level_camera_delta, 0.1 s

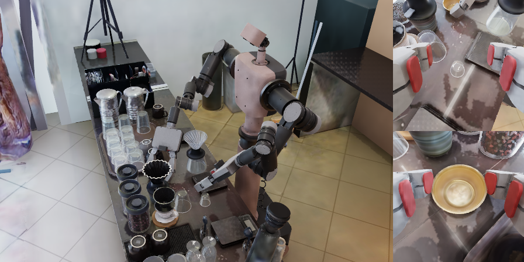R -197 1241 1387, -23 69 -68, -93 5 37, 79. L 42 1122 1235, -50 77 41, 64 1 77, 106. Camera 1266, 0 56 83, 100 0 0

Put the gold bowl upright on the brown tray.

R500500500500500500447 L500500500500500500500
